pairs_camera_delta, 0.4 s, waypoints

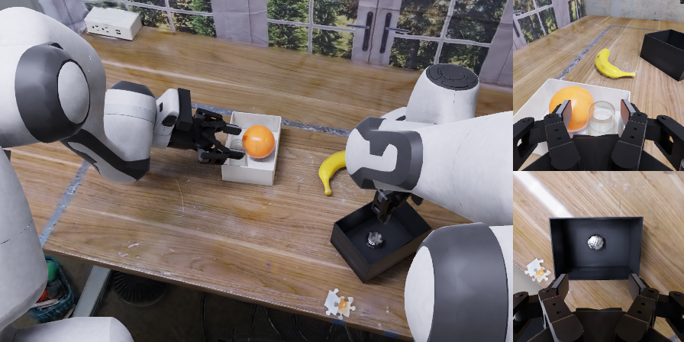R 265 67 985, 1 60 80, 86 -42 31, 70. L -44 -63 1170, 90 15 41, 13 80 -59, 58. Camera 1003, 0 -59 -80

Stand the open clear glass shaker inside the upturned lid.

R: position x=+0 y=+0 z=+0 grip=-1 | L: position x=-37 y=-35 z=-57 rotation rx=-0.1 ry=-0.1 rz=+0.0 grip=+7
